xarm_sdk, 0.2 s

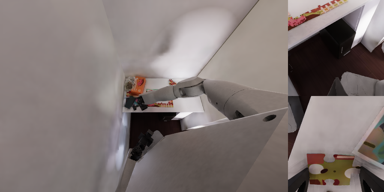R 457 -185 12, -2 0 -100, 98 -18 -2, 61. L 201 -66 181, 20 -75 -63, -97 -25 -1, 0. Base. Head -38 65. Camera 183 7 983, 34 -27 -90, -62 -79 0
right.set_servo_cartesian([457.0, -185.1, 12.2, -179.0, 0.3, 79.4])
right.set_gripper_position(578)
left.set_servo_cartesian([200.5, -66.3, 181.4, -179.5, -51.2, -76.0])
left.set_gripper_position(0)
base.move(0.0, 0.0, 0.0)
head.move(-38.3, 64.9)

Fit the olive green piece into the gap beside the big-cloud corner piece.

right.set_servo_cartesian([457.2, -185.1, 13.8, -179.1, 0.3, 79.5])
right.set_gripper_position(523)
left.set_servo_cartesian([200.6, -66.4, 181.7, -179.3, -51.2, -76.2])
head.move(-38.3, 64.7)
